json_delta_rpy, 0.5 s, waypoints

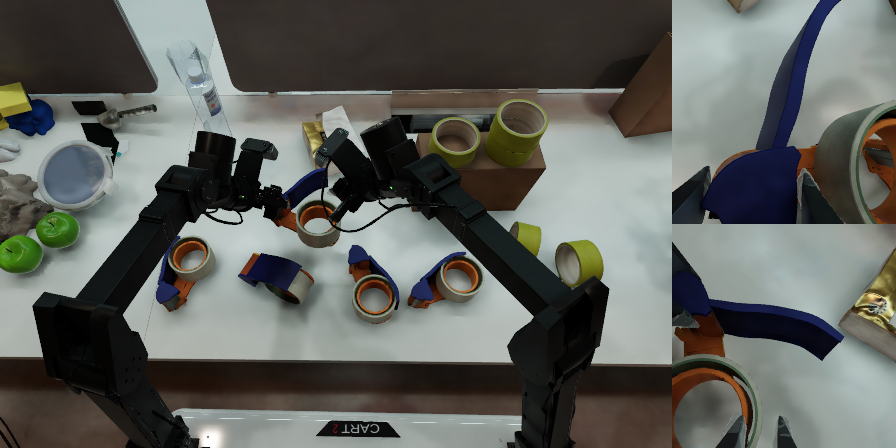R 435 26 191, 39 56 -73, 82 -58 -1, 15. L 438 151 144, 39 -44 -81, -43 -86 27, 40. Camera -2 5 852, 48 3 -88, 2 -100 -3

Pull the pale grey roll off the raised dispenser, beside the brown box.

{"right": {"position": {"x": 0.0, "y": 0.0, "z": -0.1}, "rotation": {"roll": 0.0, "pitch": -0.1, "yaw": 0.0}, "grip": 0.17}, "left": {"position": {"x": 5.4, "y": -10.2, "z": 8.0}, "rotation": {"roll": -1.5, "pitch": -2.7, "yaw": -2.2}, "grip": 0.00}}
